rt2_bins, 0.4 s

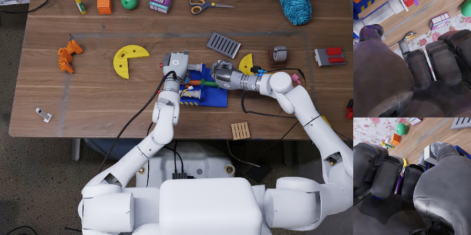R 562 -129 114, 95 15 -29, 15 -99 -3, 10, tips -52 -159 226, -51 -175 225, -25 -142 130, -7 -151 124, 12 -154 121. L 553 6 128, 42 -7 -90, 90 17 41, 35, tips -55 143 227, -55 187 228, -20 146 129, -1 148 123, 18 153 118. Camera -14 54 1279, 29 -1 -96, -2 -100 0

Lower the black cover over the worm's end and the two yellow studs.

0 128 128 126 129 129 128 255 128 128 128 128 128 128 128 128 128 128 128 128 128 128 128 128 128 128 128 128 128 156 128 128 128 128 128 128 128 128 128 128 128 128 128 128 128
